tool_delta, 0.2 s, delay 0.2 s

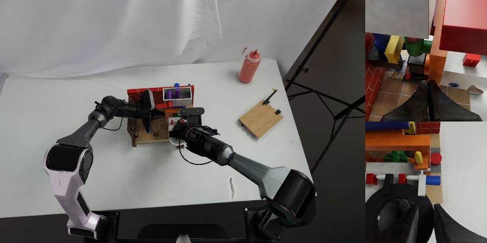R 25 771 328, -7 85 52, 100 4 6, 16. L -90 804 406, 75 63 18, 22 2 -98, 0. Camera 940, -1 91 42, 100 1 0

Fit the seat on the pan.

R496503503499499499484 L500500500500500500500
